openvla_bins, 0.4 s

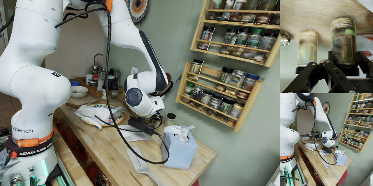R 79 142 865, 29 38 88, -84 -33 43, 48. Camera 514, 17 -91 -37

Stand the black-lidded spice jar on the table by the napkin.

128 128 128 128 128 128 24
